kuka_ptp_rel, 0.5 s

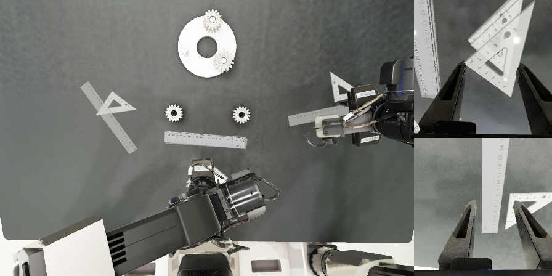R joints 3 94 -85 49 -1 -99, 357 -313 53, 0 -1 -100, 98 21 -1, 42. L joints -70 118 -101 58 22 21, 207 3 59, -1 -3 -100, -100 -8 2, 53. Camera 380 -3 563, -16 1 -99, 1 -100 -1

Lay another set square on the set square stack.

R: PTP_REL {A1 -0.10, A2 0.13, A3 0.09, A4 -0.23, A5 0.17, A6 -0.22}
R: GRIP(41.5)
L: PTP_REL {A1 0.41, A2 0.01, A3 0.40, A4 -0.50, A5 -0.11, A6 0.41}
L: GRIP(40.5)
